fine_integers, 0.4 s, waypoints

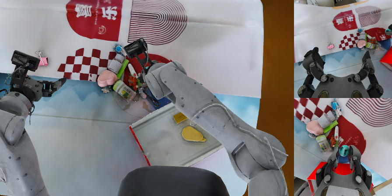R 511 53 99, 33 23 -92, 58 -82 0, 29. L 452 362 225, 77 -19 -61, -25 -97 -2, 121. Camera 189 32 1287, 19 2 -98, 8 -100 0
51059,5260,9947,-28180,-8933,-5912,2934,45219,36193,22468,27137,-3576,13368,12060

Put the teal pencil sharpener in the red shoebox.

37029,2894,16703,-27383,-10549,-5810,33,45219,36193,22468,27137,-3576,13368,12060
